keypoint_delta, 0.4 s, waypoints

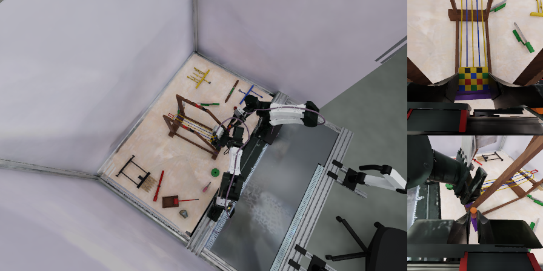R 170 1140 392, -77 21 -60, -62 -2 78, 14. L 77 1182 328, -73 52 44, 51 -3 86, 72. Camera 1298, 1 96 28, 100 -1 0

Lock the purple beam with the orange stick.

R496496502498500504514501482 L500501499479499466520498536
